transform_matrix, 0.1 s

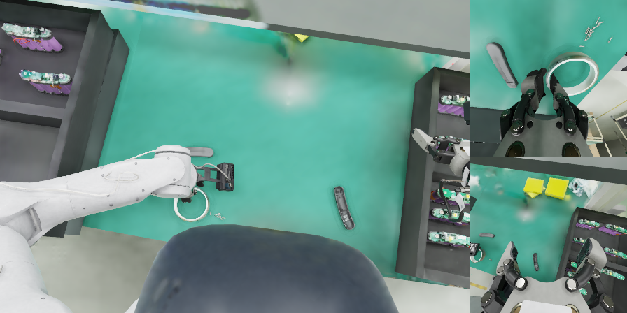R 458 -345 368, 77 22 -59, 25 -97 -4, 121. L 304 155 52, 2 -6 -100, -99 -15 -2, 7. Camera 183 18 1068, 22 3 -98, 16 -99 0
right matrix: 0.584 0.245 0.774 0.458 0.116 -0.969 0.219 -0.345 0.803 -0.038 -0.595 0.368; gripper: 0.121
left matrix: 0.151 -0.988 0.024 0.304 -0.987 -0.152 -0.056 0.155 0.059 -0.016 -0.998 0.052; gripper: 0.007

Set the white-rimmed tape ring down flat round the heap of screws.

right matrix: 0.585 0.244 0.773 0.458 0.115 -0.969 0.219 -0.345 0.802 -0.039 -0.595 0.368
left matrix: 0.138 -0.990 0.012 0.286 -0.989 -0.138 -0.057 0.122 0.058 -0.004 -0.998 0.046; gripper: 0.000
